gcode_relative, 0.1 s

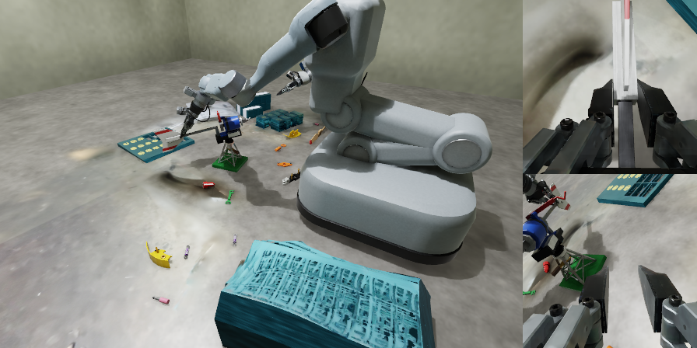R 437 -405 299, 58 69 -43, 52 -72 -46, 25. L 692 178 192, 42 37 -83, 68 -74 1, 17. Camera -277 1069 770, 41 -73 -54, -87 -49 1

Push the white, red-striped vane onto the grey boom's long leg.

T1 G91 G1 X0.0 Y0.0 Z0.0 A0.0 B0.0 C0.0 S25.0
T2 G91 G1 X-1.3 Y-1.4 Z1.1 A0.0 B0.0 C0.0 S0.0
